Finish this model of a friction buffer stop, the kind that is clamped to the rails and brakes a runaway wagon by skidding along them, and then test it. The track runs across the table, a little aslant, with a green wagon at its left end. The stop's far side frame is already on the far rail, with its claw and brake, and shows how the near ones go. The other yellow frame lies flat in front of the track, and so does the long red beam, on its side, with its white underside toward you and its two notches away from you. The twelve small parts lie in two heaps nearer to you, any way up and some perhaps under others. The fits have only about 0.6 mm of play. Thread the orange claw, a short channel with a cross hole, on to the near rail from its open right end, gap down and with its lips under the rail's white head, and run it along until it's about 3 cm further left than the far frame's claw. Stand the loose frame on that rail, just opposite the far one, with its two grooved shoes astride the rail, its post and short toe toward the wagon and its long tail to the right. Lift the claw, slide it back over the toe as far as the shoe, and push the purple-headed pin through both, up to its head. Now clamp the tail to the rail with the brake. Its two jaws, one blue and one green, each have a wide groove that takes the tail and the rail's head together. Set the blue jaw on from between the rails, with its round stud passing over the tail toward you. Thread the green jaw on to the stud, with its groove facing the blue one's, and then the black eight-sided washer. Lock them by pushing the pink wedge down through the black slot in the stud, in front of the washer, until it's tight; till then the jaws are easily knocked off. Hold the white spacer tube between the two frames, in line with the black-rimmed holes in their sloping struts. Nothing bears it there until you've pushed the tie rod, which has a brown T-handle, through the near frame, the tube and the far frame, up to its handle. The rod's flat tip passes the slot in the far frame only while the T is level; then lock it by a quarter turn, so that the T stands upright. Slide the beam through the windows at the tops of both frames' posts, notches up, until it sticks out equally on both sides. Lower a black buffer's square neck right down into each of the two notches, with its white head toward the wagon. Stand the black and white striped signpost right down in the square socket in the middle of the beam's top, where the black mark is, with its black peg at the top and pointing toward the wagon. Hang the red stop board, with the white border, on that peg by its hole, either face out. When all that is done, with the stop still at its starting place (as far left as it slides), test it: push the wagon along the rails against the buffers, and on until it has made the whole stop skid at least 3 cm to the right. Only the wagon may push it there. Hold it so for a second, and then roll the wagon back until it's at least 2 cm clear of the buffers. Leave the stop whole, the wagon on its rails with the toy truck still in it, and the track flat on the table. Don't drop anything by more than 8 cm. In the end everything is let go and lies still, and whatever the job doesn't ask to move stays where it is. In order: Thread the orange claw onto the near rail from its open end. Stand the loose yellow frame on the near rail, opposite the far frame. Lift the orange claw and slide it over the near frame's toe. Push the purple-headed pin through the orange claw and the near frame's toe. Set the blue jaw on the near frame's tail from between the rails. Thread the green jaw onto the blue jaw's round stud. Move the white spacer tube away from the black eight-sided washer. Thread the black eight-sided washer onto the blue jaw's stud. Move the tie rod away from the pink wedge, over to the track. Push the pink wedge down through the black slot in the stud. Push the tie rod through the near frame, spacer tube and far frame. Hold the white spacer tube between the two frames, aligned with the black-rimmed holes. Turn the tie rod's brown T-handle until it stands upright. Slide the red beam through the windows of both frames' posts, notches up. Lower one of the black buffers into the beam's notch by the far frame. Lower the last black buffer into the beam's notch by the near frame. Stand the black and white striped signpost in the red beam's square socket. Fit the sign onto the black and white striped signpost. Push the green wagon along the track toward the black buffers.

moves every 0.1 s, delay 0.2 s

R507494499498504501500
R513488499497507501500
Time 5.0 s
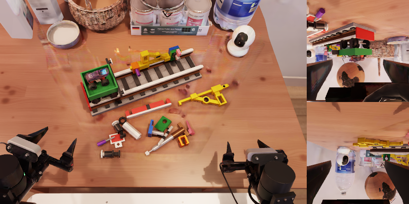C564 R570675306497548588400505494087 L440669309533538586407498537087

R520480498496510502500
R525476497495512502500
R515484497496507502500
R511488497496505502500
